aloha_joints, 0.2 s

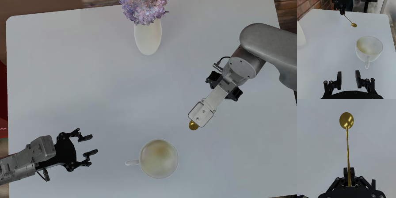R joints 93 49 -111 -99 6 3 68, 391 -181 105, -4 8 -100, 69 72 4, 5. L joints -71 84 115 -113 -51 -18 -31, 289 154 129, 24 -87 -44, -96 -27 0, 30. Camera 165 22 1010, 24 -3 -97, -11 -99 0
[-1.232, 1.471, 2.001, -1.969, -0.886, -0.309, -0.543, 0.42, 1.625, 0.854, -1.941, -1.732, 0.102, 0.049, 1.191, 0.07]

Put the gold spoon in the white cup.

[-1.232, 1.471, 2.001, -1.969, -0.886, -0.309, -0.543, 0.42, 1.703, 0.705, -1.961, -1.849, 0.050, 0.127, 1.204, 0.00]
